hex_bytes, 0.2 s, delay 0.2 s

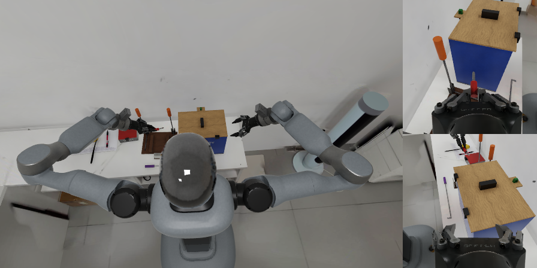R 164 998 599, -67 73 14, 20 0 98, 79. L -270 1070 641, 65 72 23, 35 -1 -94, 13. Camera 1323, 0 87 50, 100 0 0

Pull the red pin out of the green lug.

8968608CA82F8117A63946F78337D682C82B7D3FFF
